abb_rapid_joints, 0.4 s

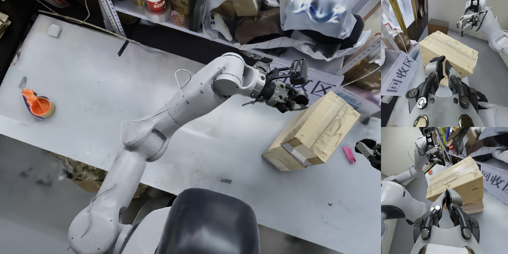R joints -30 -17 64 -70 53 -38 87, 451 -371 438, 34 92 -18, 78 -38 -49, 0. L joints 7 -92 -47 -54 7 -34 -56, 513 -195 432, 1 -96 -26, -97 -8 25, 0. Camera 183 45 1206, 21 7 -98, 31 -95 0
T_ROB_R: MoveAbsJ [-29.7,-17.4,64.5,-70.1,53.4,-37.8,86.5], vmax, fine, tool0;
T_ROB_R: g_MoveTo 0.0;
T_ROB_L: MoveAbsJ [7.0,-92.5,-47.0,-53.9,7.2,-33.7,-55.8], vmax, fine, tool0;
T_ROB_L: g_MoveTo 0.0;

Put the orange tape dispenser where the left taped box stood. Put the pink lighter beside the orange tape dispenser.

T_ROB_R: MoveAbsJ [-32.2,-14.6,64.5,-72.0,51.9,-39.0,83.3], vmax, fine, tool0;
T_ROB_L: MoveAbsJ [14.0,-82.7,-47.6,-72.2,8.8,-23.6,-57.0], vmax, fine, tool0;
